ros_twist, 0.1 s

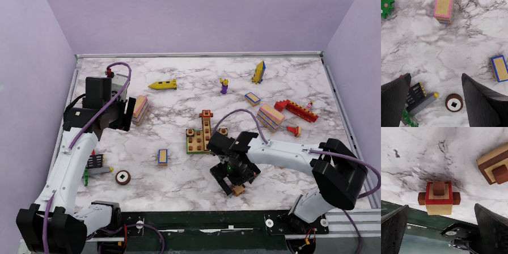R 117 -120 36, -2 -2 -100, 53 -85 0, 85. L 295 276 201, 66 -7 -75, -23 -97 -11, 65. Camera -166 52 944, 50 -1 -87, -1 -100 0

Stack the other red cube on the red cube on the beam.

right_twist: {linear: {x: 0.001, y: 0.002, z: -0.022}, angular: {x: 0.00, y: 0.00, z: 0.00}}
right_gripper: {position: 0.086}
left_twist: {linear: {x: 0.000, y: 0.000, z: 0.000}, angular: {x: 0.00, y: 0.00, z: 0.00}}
left_gripper: {position: 0.065}
